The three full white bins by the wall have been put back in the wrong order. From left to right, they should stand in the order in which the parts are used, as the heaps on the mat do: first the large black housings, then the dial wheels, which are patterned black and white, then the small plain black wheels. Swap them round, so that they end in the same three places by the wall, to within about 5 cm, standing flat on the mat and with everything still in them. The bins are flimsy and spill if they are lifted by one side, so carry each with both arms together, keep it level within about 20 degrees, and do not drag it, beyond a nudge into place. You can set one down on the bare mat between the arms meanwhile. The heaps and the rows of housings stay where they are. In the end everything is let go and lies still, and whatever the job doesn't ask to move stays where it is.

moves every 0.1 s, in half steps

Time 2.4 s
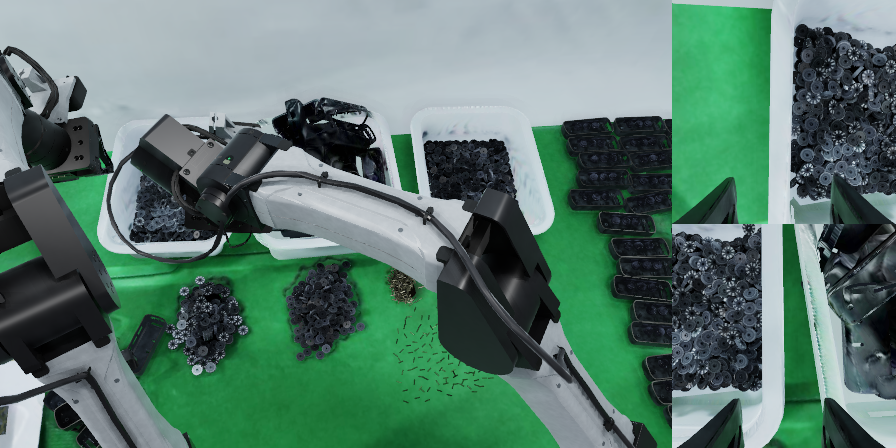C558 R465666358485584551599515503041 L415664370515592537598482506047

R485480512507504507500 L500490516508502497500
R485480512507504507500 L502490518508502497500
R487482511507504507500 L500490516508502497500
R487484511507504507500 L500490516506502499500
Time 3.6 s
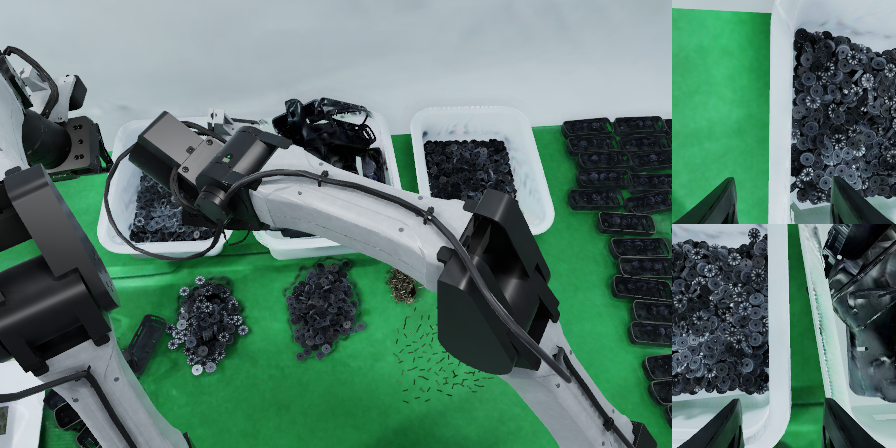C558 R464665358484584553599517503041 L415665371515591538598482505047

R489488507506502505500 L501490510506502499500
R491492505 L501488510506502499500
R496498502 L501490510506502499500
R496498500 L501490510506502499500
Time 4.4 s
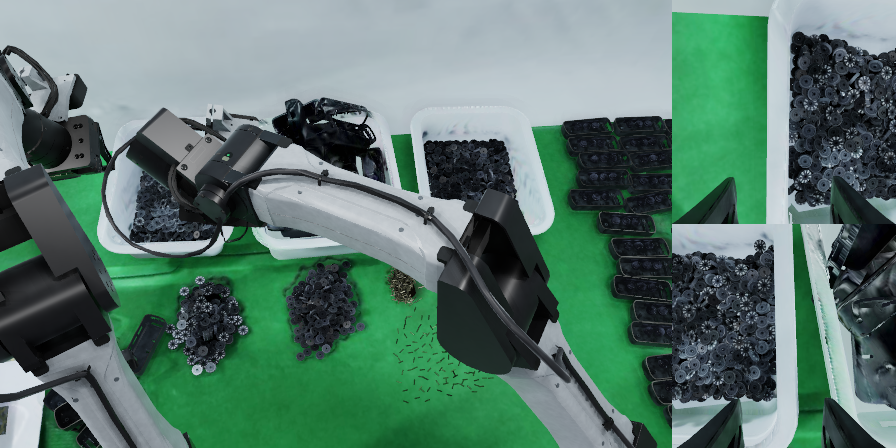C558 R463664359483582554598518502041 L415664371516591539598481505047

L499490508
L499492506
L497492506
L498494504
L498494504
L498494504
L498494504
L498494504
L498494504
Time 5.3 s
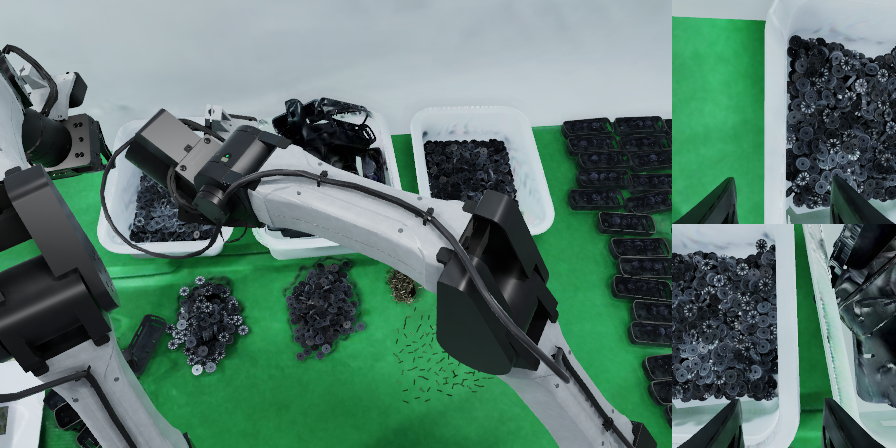C558 R463664359483582555598518503041 L415664372516590540598480504047

R494520517 L500520516
R488538535 L503548526
R487562549 L511582529496502498500
R490576557496496496500 L520610522488502495500
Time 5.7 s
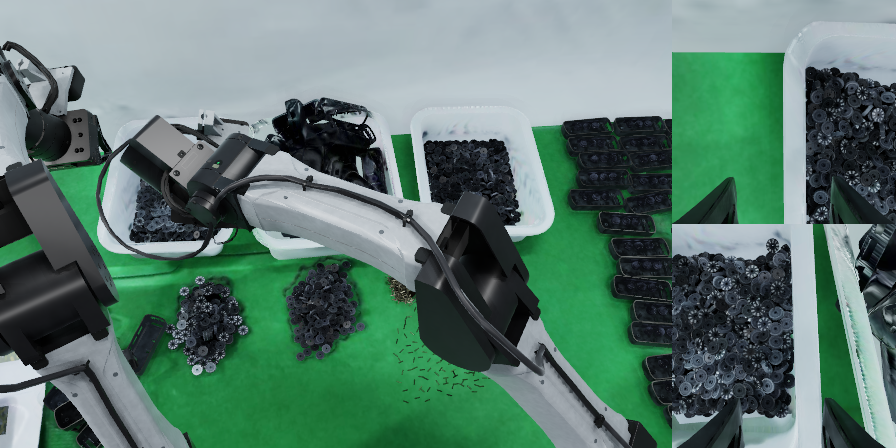C558 R458670363482581556598520503041 L413668378513588546599484503047

R495572562496496496500 L530618517485502492500
R496562558 L531608513487500493500
R496544542 L526584505488498495500
R497532530 L520568498488496495500
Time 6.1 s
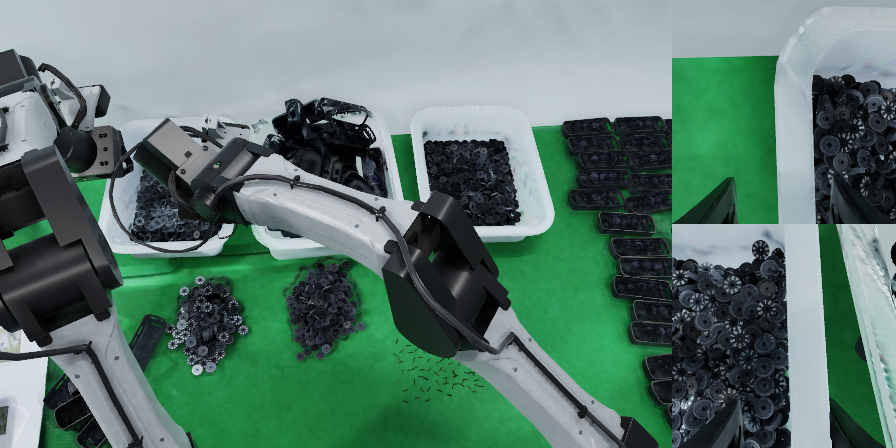C558 R457681371484582555598518502041 L415680383515588545599483500047

R500516518 L517550490488496495500
R503506512 L516540486488496495500
R517502512498496502460 L506534483488496495460
R529502511498498502460 L496532483488496497460
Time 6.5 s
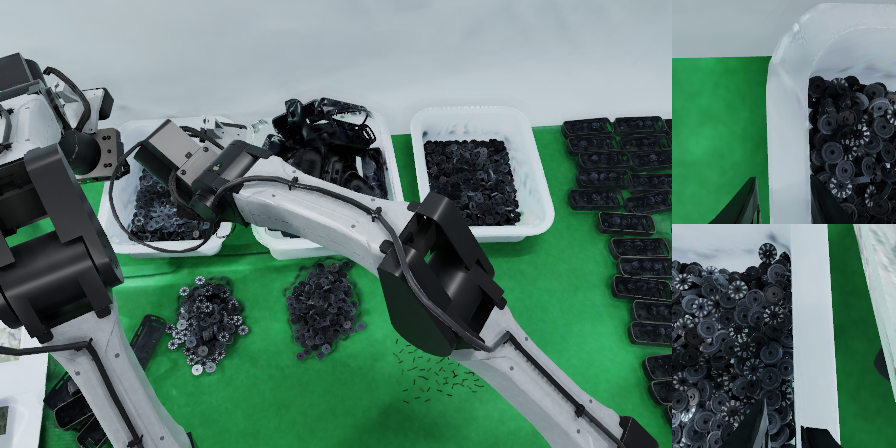C558 R456682372482580556598520503009 L416682384516588544598482500016

R536504506494498497484 L498532484488496497475
R534498502494498495500 L496528485490496499495
R532498501495498493500 L491526487490496501500
R532498501493498493500 L491526487490496503500
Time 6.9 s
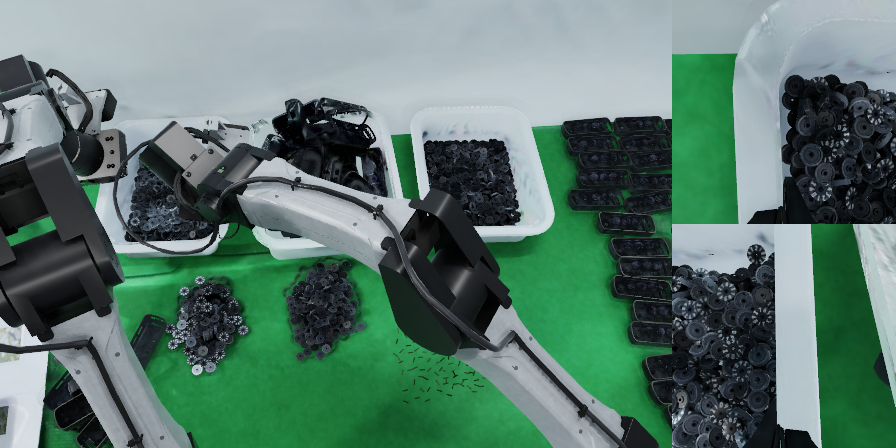C558 R456682373480580557598521504002 L417682384518588544598479500002

R532498501493498493498 L491524487490496503500
R532498501494498495498 L491526487490496503499
R530496503494498495498 L491526487490498503499
R532498501493498493498 L491526487490498503499
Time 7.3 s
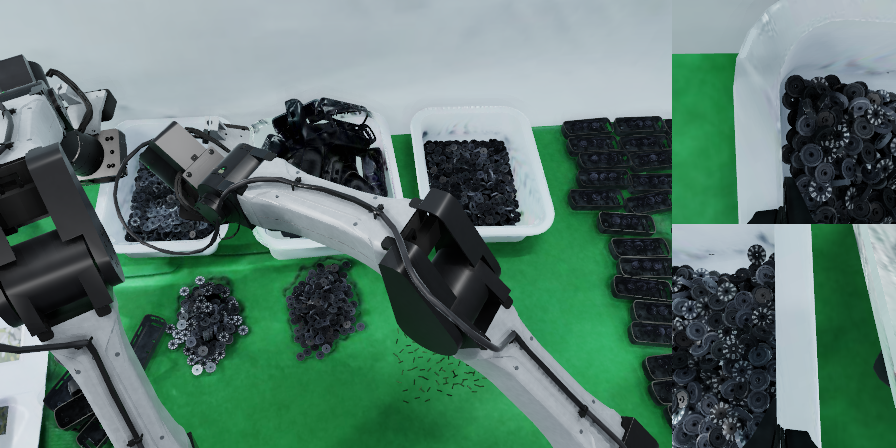C558 R456682373480580557598521504002 L417682384518588544598479501002

R532498501493498493498 L491524487492498503499
R530496503494498495498 L491526487492498503499
R530496503494498495498 L491526487492498503499
R532498501493498493498 L491526487490498503499
R532498501493498493498 L491526487492498503499
R532498501493498493498 L491526487492498503499
R530496503494498495498 L491526487492498503499
R530496503494498495498 L491526487492498503499
R532498501493498493498 L491526487492498503499
R532498501493498493498 L491526487492498503499
R532498501493498493499 L491524487492498503499
R530496503494498495499 L493524487492498503499
R528476503496500498498 L483490494496500502499
R528458499500500498498 L474456499500500500499
R526426497 L474426497
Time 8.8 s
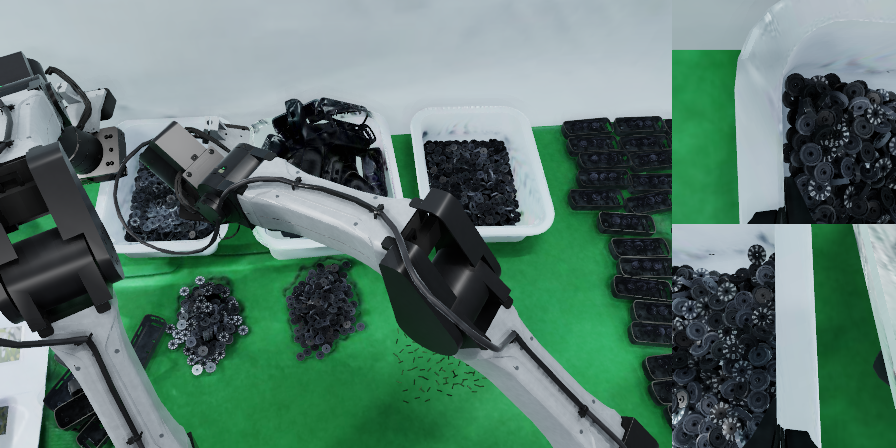C558 R456682372480580556598521504002 L417682383520589540597477502002

R529398495 L472396495508500505499
R525384497 L472384495512498505499
R522384498506500501498 L470382495515498508499
R520408500506500501499 L468404497517498508499
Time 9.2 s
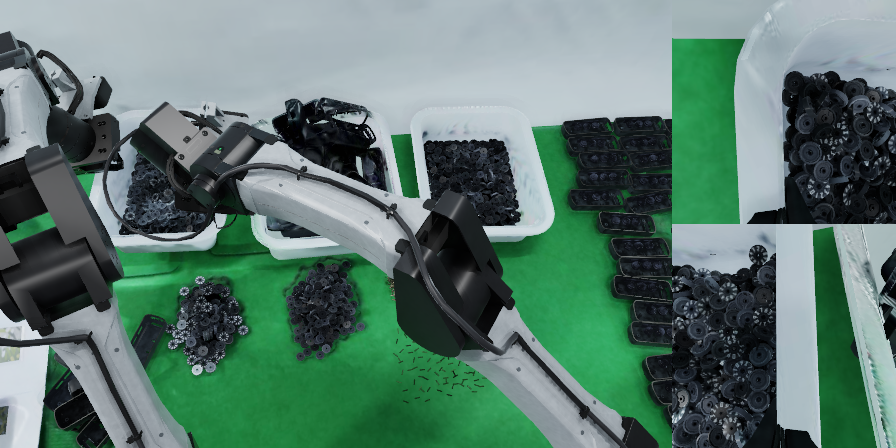C558 R457673370482582554598520503002 L419675381523591535597475502002

R518424504508500503498 L466418500519496510499
R517436508508500503498 L463428504519496512499
R519440508506500503498 L464432502519496512499
R519440508508500503498 L464432502519496512499
R517440506508500503498 L464432502519496512499
R517440506506500503498 L464432502519496512499
R519442506506500503498 L464432502519496512499
R521418494506498503498 L465408486519494512499
R522396478506496503498 L467386468517492512499
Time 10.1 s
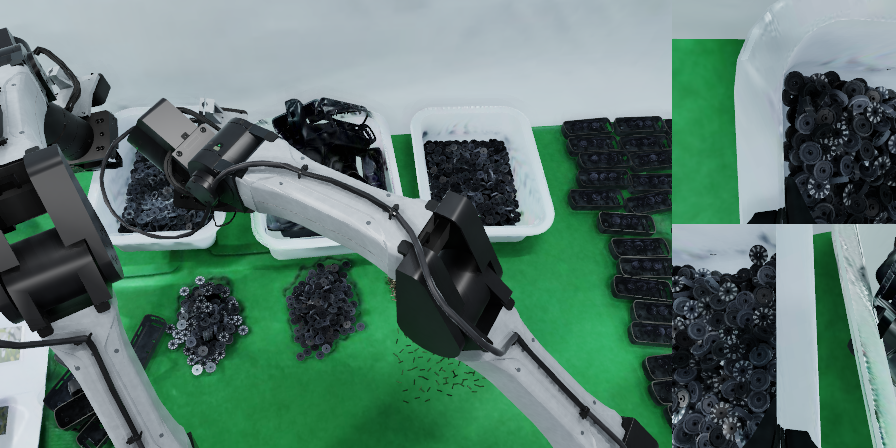C558 R458671369482582554598520503002 L419673380523591535597474502002

R532368447508494505498 L477362431519490512499
R541354422508494505498 L486346404519490512499
R567374397506496503498 L517368381517492512499
R591404387 L542400376517494510499
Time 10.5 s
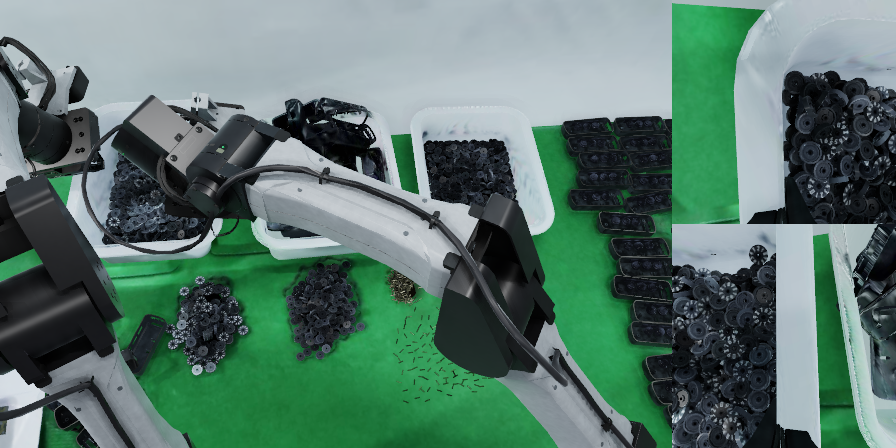C558 R461656355478581555597521508002 L421657365520590538597476505002

R615440386 L569438381513498507499
R626460393 L580456392513498507499
R638470398 L593466399513500507499
R643476403 L601472404513500507499
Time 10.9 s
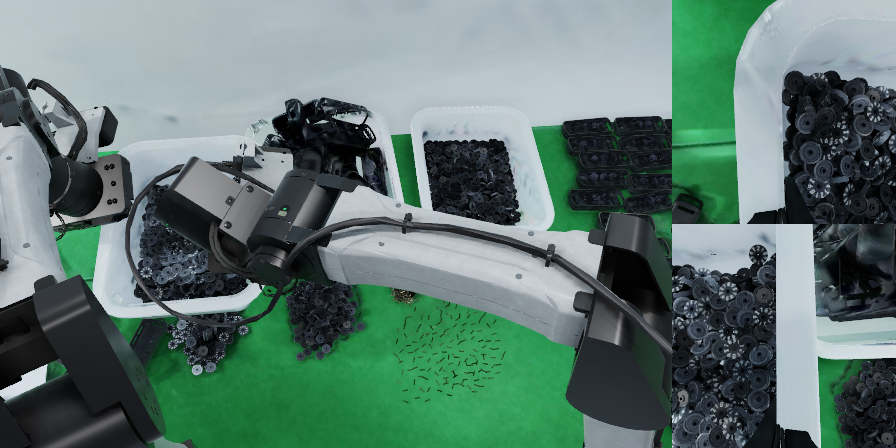C558 R477653336478581555597520509002 L437654345520590539597476506002

R645482405 L603476406513500509499
R643486407 L602480408513500509499
R643492409 L602484410513500509499
R639494408 L602490408511500509499
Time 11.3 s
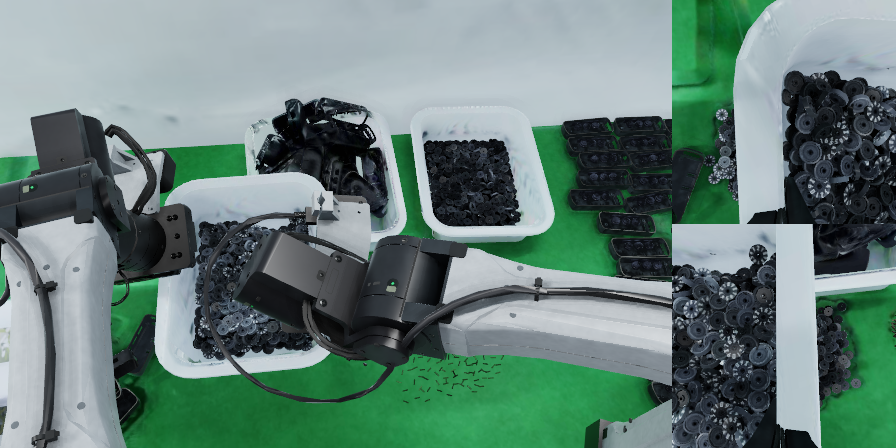C558 R496652320479580556598520509002 L457653329521589541597475505002

R641502406500506504498 L601498406509498511499
R637508406500504504498 L597504404509498511499
R633522408498504504498 L591520403507496511499
R626534409498504504498 L585532404507494511499
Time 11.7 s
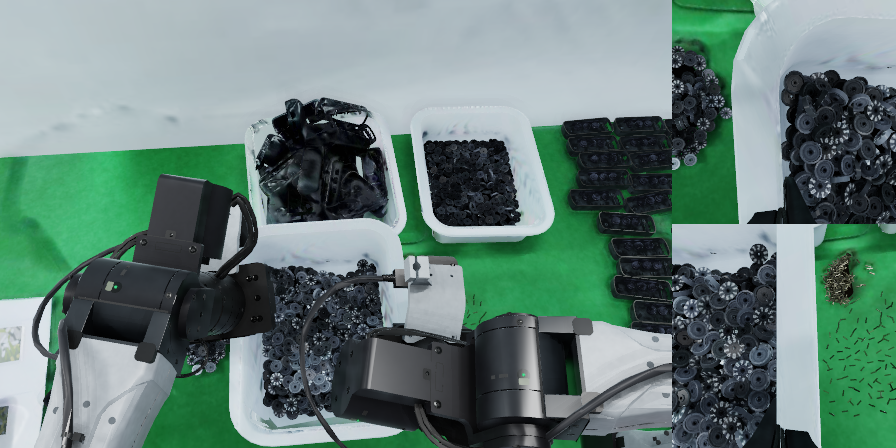C558 R517653303479579557598519509002 L478654313521589541597476502002

R616558414497504506498 L576556410505492511499
R607576423499504506498 L565574416507490511499
R584594445 L541594440507490509499
R564604465 L522602460509490507499
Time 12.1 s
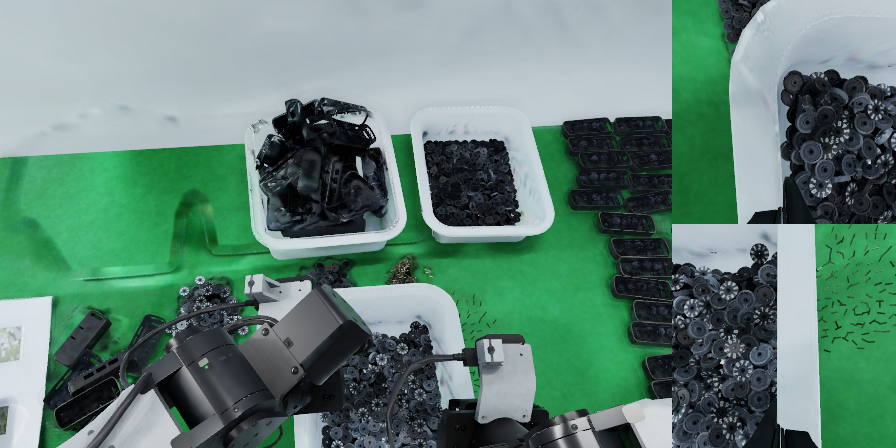C558 R530664291478580556598520509002 L491665300519589541597478502002

R544596483 L500594478509490509499
R535584492 L489582487509490509499
R528562499 L482560496509492509499
R526548505 L478546500509494509499
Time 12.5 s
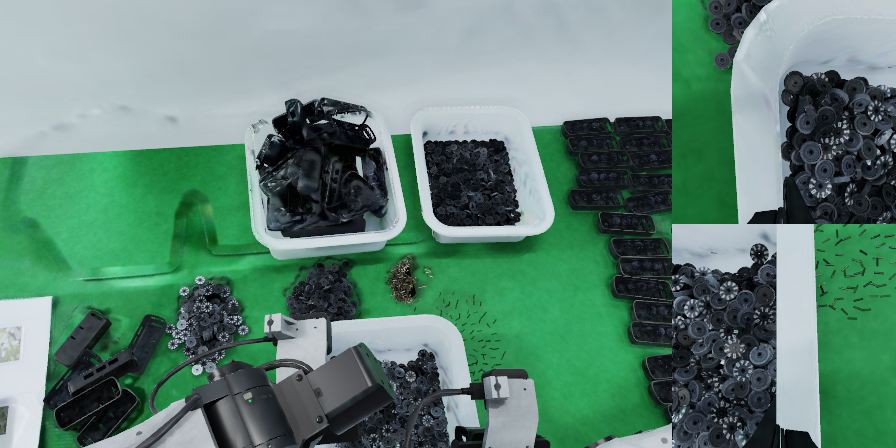C558 R534678287477580556597521509002 L495679296519589541597478504002

R523538507 L478536502509494509499
R523536507 L478534502509496509499
R523526509 L475526503509496509499
R521516510 L473516505509496509499
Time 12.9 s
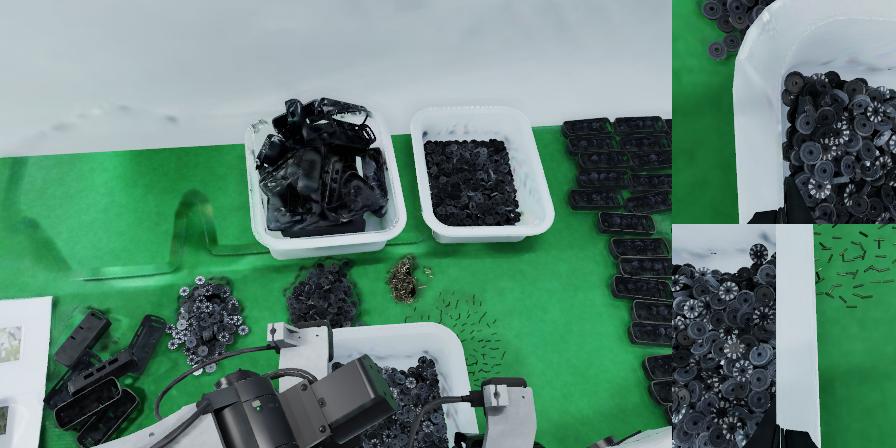C558 R535682286477580556597522509002 L496682296519589542597477504002

R521512512 L473512505509496509499
R521512512 L473512505509496509499
R521512512 L473512505509496509499
R521512512 L473512505509496509499
R521510512 L473512505509496509499
R521512512 L473512505509496511499
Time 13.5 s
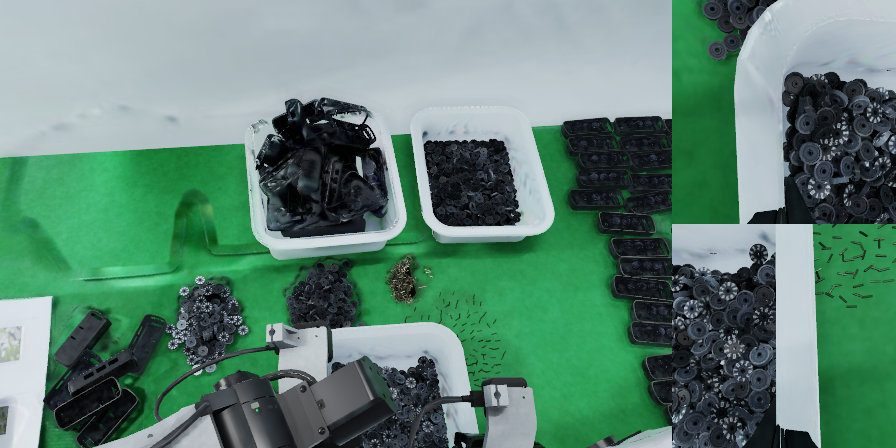C558 R535682286477579556597522509002 L496682296519589542597477505002

R519512510 L473512505509498511499
R519510510 L473512505509498511499
R521510510 L473512505507498511499
R519510510 L473512505507498511499
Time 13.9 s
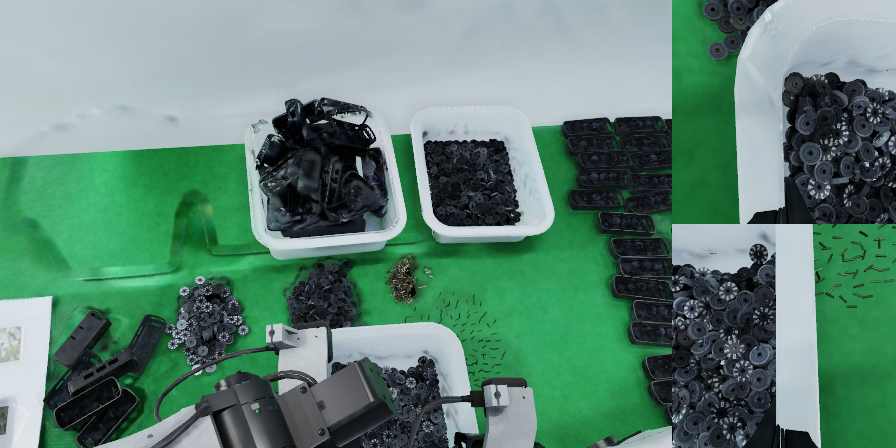C558 R535682286477579556597522509002 L496682296519588542597477505002

R510506505502502498540 L486506502507498511540
R500500500502502498540 L498500500507498511540
R500500500502502498528 L502498498505498507529
R500498500500500500505 L504492500504496498506
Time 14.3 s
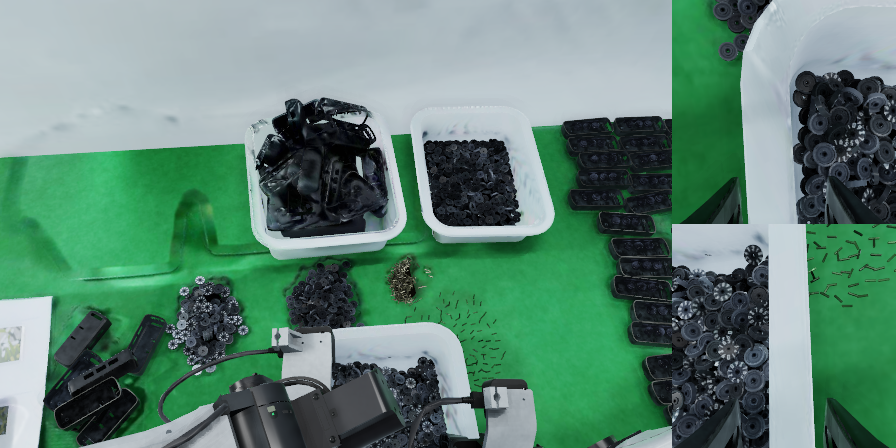C558 R535683286479579557598521507043 L494684296513589544599484503043

R504468498 L500460502503494494500
R510440499 L496432500503496494500
R510400505497500506500 L495390508503496490500
R511378509495500508500 L496358520504496484500
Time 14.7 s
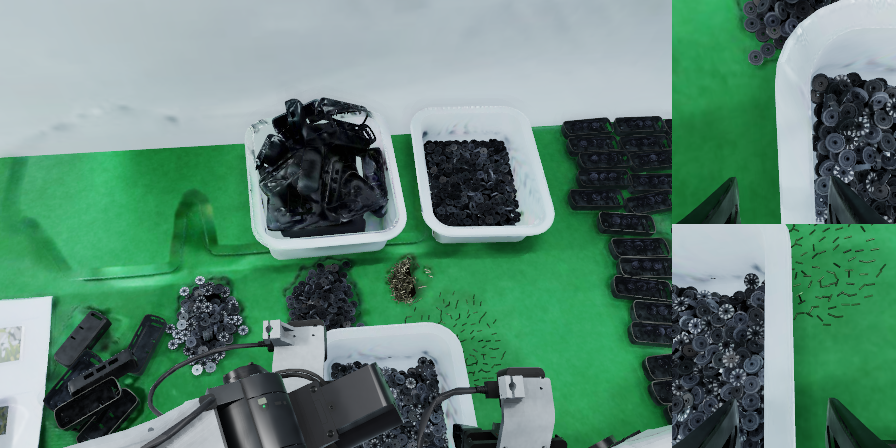C558 R539672287481579558598518508045 L491675295508590544599489504045

R501386550495500510500 L482364556504496484500
R490404589495498508500 L469384585501500486500
R486438627501490494500 L458424606499508494500
R481462637502474482500 L464454613494520497500
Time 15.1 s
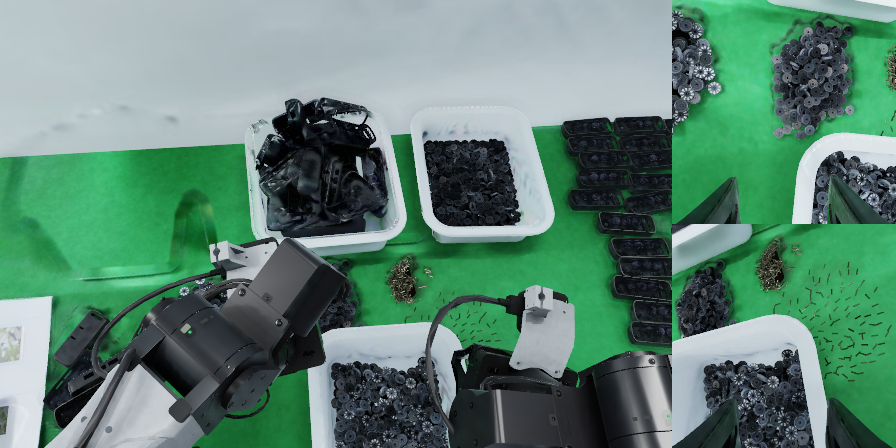C558 R536656304478577560594533493045 L482658312506588547597484518045

R481486637501464472500 L471472620494526497500
R476496630497458472500 L475472622497526494500
R464498625493456475494 L474466628501524490494
R458496626492460483494 L474460632503520490494
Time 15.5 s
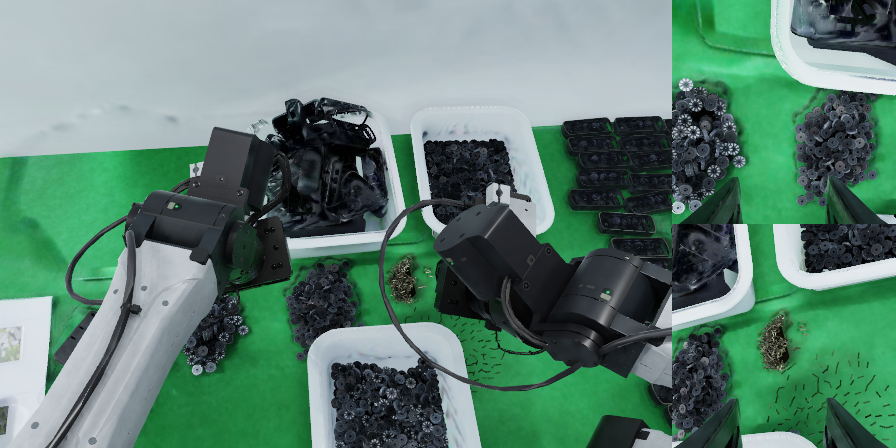C558 R533656330484580558597522496041 L473659333505591540598487517042

R454494630493464491495 L473464636505516490495
R453492634496470496500 L473470638507514491500
R455502620498474500500 L479486624507510491500
R458514608498478500500 L486498611507508491500
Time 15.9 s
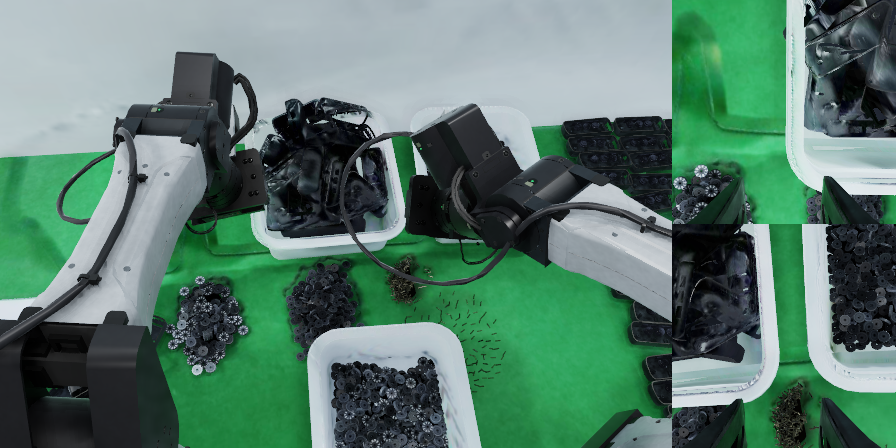C558 R527658353483582555598518503038 L466659355506592538598487515039

R468522573498482502500 L500508578507508491500
R474522552500486502500 L508510555509506491500
R483508524500488504500 L511496531509504491500
R490494515500490504500 L510486517507502491500
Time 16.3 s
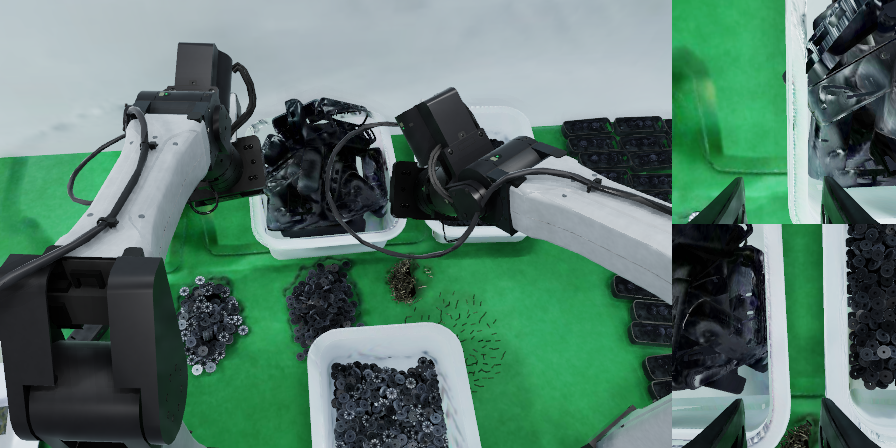C558 R524664361482583552598517507038 L466664362507592539598487513039

R493484509502492504500 L511482509505502490500
R493482509501492506500 L511482511505502490500
R495486506502494504500 L511482511505502490500
R495488506502494504500 L511482511507502491500
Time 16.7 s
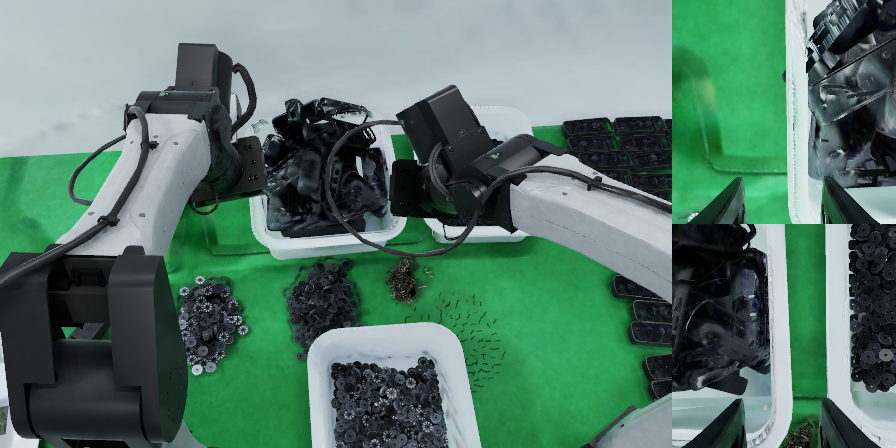C558 R524663361481583553598517507038 L466664362507592539598487513039

R495486506502494504500 L511478511507502491500
R495488506502494504500 L511480509507502491500
R495486506502494504500 L509480509507502491500
R495488506502494504500 L509480509507502491500
R495488506502494504500 L509480509505502490500
R495486506502494504500 L509480507505502490500
R495488506502494504500 L509480509505502490500
R495488506502494504500 L509480509505502490500
R495488506502494504500 L509480509507502491500
R495486506502494504500 L509480509505502490500
R495486506502494504500 L509480507505502490500
R495488506502494504500 L509480509507502491500
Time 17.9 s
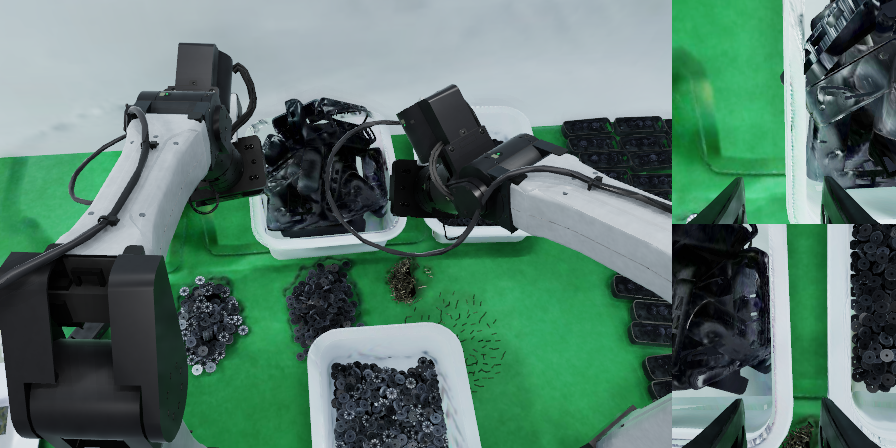C558 R524663361481583552598518508038 L466664363508592539598486513039

R497486506502496504500 L509480509507502491500
R497488506 L509480507505502490500
R497488506 L507480507505502490500
R497488506 L507480509505502490500
R497488506 L507480509505500492500
R497488506 L509480509505500492500
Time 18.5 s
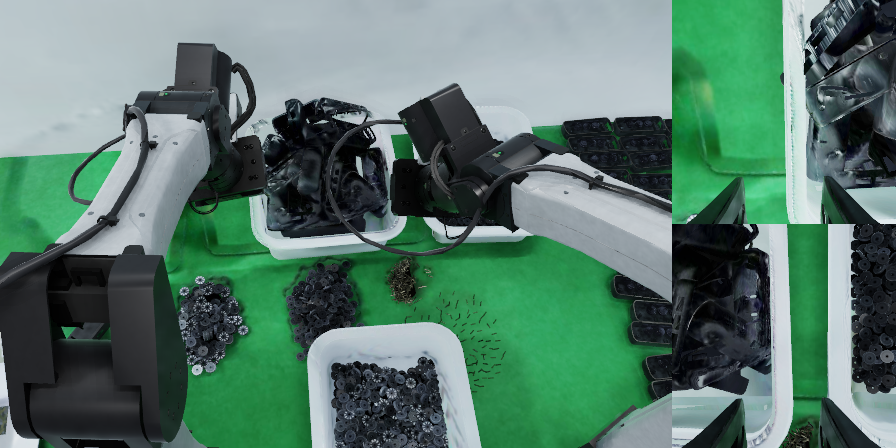C558 R524663361480583552598518509038 L466664363508592539598486513039

R496488504 L509480509505500492500
R496490504 L509480509505500492500
R498494502 L509480509507500493500
L509480509505500492500
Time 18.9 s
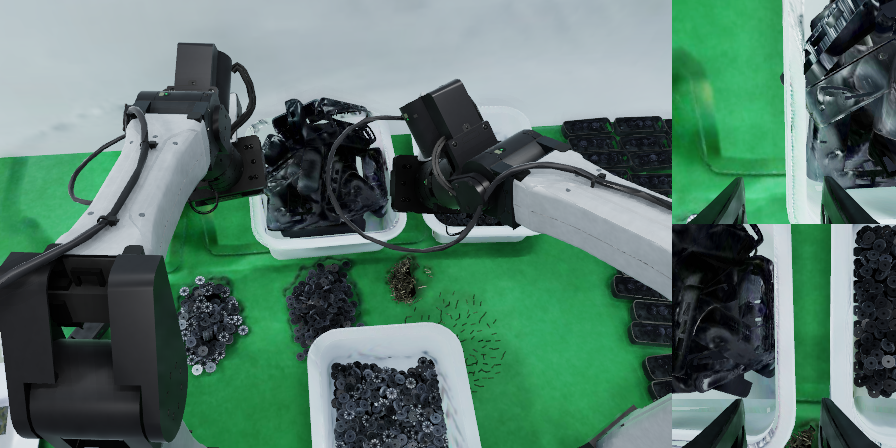C558 R523662362479582552598519510038 L466664363508592539598486513039

L509480507505500492500
L509480507505502492500
L507482507505502492500
L509480507505500492500
L507482507505500492500
L507482507505500492500
R492520515 L512508519505500492500
R486544533 L517534530505500492500
R483576544 L522564537503498492500
R483598544492498495500 L525590529497498494500
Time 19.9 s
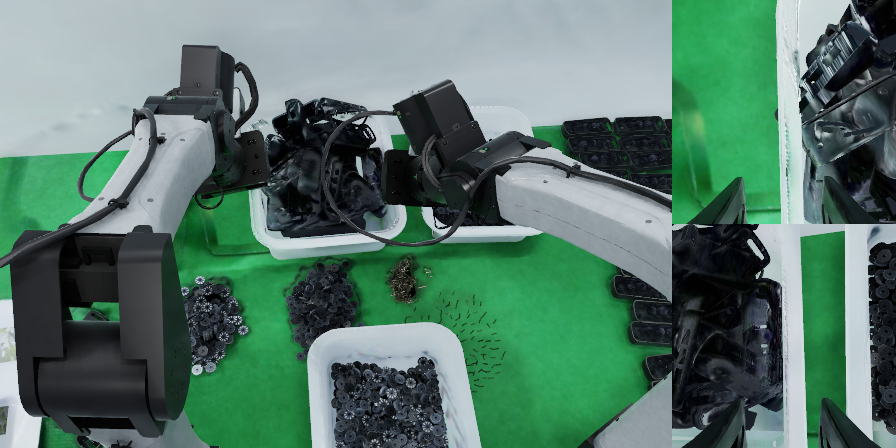C558 R521668369477580555597521510038 L466669370509589544598485512039

R484594540492498495500 L524594521493498493500
R484582537494498495500 L524588519493498493500
R487560529 L521564512494498495500
R492546521 L519548506496498496500
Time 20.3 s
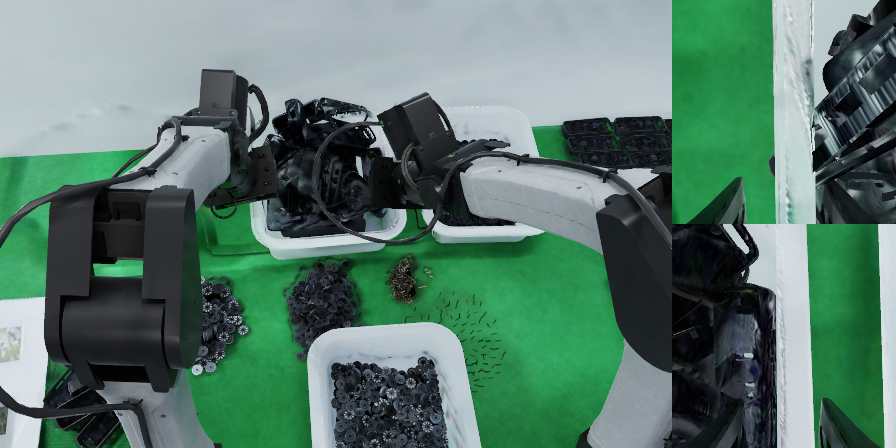C558 R518679375478581554598519510038 L468682374509590542598484513039

R497530510 L516526498
R500520502 L515514494
R506514499496500500462 L505508492498500496462
R514514500496500500462 L499508492498500496462
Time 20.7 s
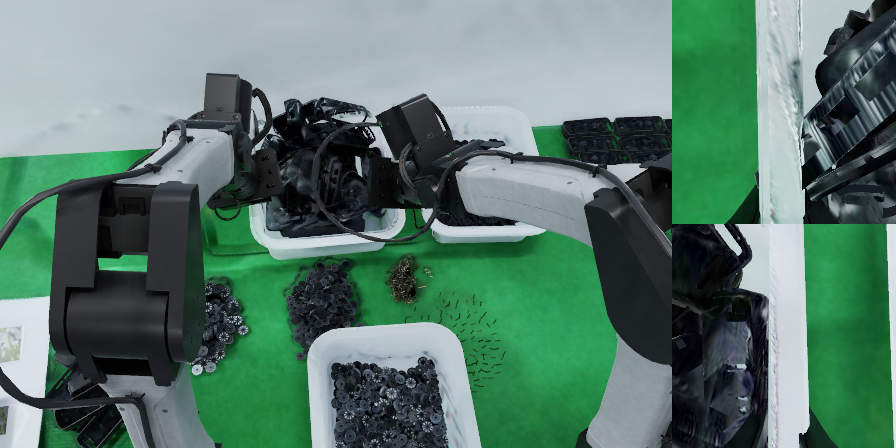C558 R517681376477581553597520511009 L469683375510590543598483512009

R512514499496500498486 L497508492496500496486
R518516498 L491510489
R518516498 L491510489
R516516498 L491510491
R516516498 L491510491
R518516498 L491510491
R516516498 L491510491
R516516498 L491510491
R518516498 L491510491
R516516498 L491508491
R522486500498502498497 L483482494498498500499
R526458503500500500497 L474458497500500500499
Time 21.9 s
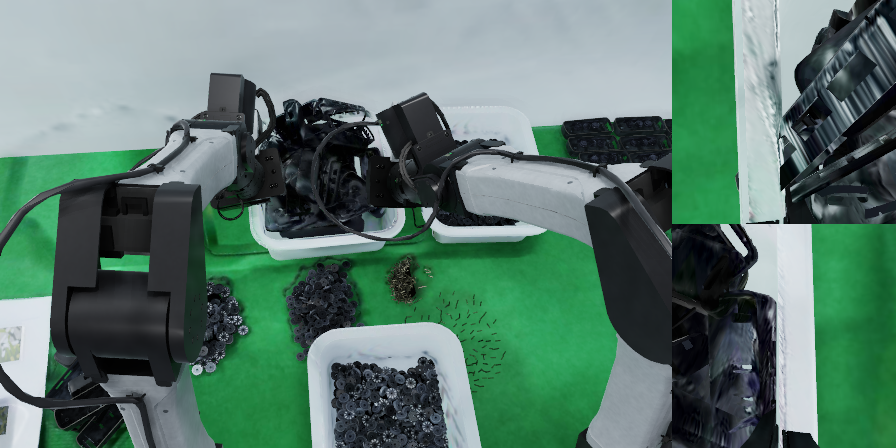C558 R517680376476581553597521511003 L470683375511590543598483512003

R526428501 L474426501
R526402503 L477398504
R527392511510504499497 L479384512512500501498
R526384521518504500497 L478376522520500504499
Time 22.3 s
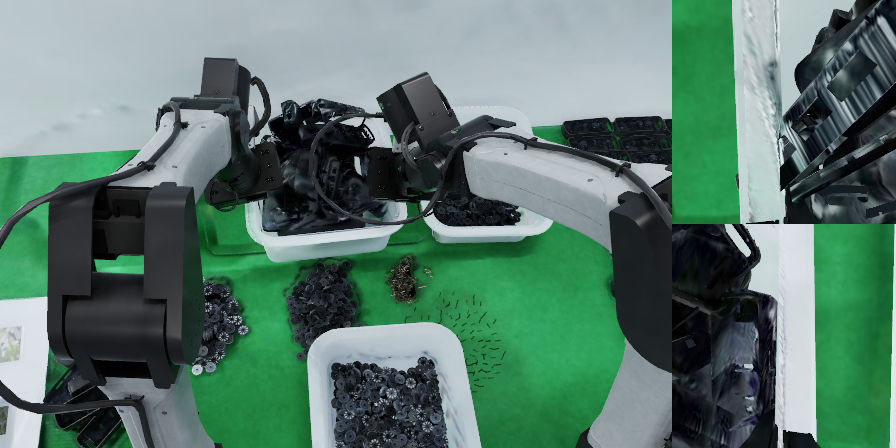C558 R517675373475586545597523511004 L470679371513593534597482513003

R527404525520504498497 L477394524522500504498
R528428523518504498497 L479418524522500504499
R528446519516504498497 L480436520518500504499
R528452517514504498497 L480442516518500504499
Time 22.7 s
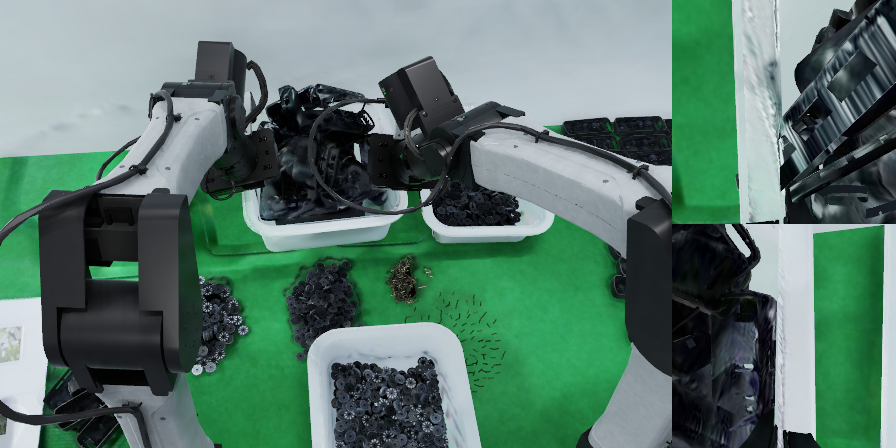C558 R516669374474584547597523511004 L470673372513592536597481513003

R528452517514504498497 L480444516518500504498
R528452517514504498497 L480444516516500504499
R528452517514504498497 L480444516516500504498
R528452517514504498497 L480444516518500504498
R505446511514506498497 L456436515518502504499
R479438506514508498497 L430430513516504504499
R435440505514508498497 L386430512517504506499
R400450509516506498497 L352434514519502508498
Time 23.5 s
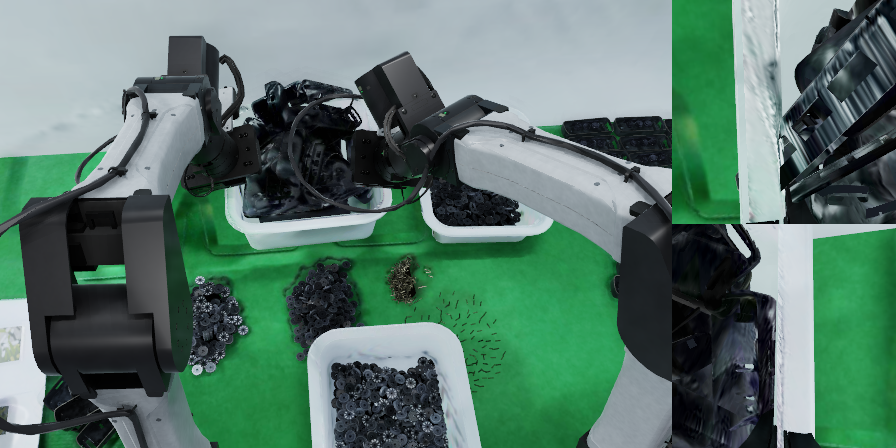C558 R508665372476584549597523510004 L462670371516592536597479511003

R378466511514504498497 L328448512517502508498
R375476507510506497497 L324458507513502507498
R376480509511506495497 L328464512513504505498
R380486509509508493497 L331472516513504505498
